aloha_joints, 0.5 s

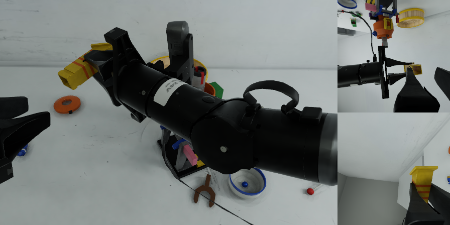R joints 53 96 -69 13 -22 69, 328 121 326, 64 76 -2, 11 -12 -99, 23. L joints 12 39 -37 -67 47 -104, 234 191 308, 81 -52 -28, 55 83 6, 40. Camera 14 19 515, 74 -1 -67, 0 -100 1
[0.211, 0.685, -0.639, -1.166, 0.828, -1.817, 0.40, 0.925, 1.684, -1.213, 0.222, -0.384, 1.205, 0.23]

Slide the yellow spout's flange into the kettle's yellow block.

[0.211, 0.685, -0.639, -1.166, 0.828, -1.817, 0.40, 0.963, 1.738, -1.096, 0.167, -0.620, 1.340, 0.11]
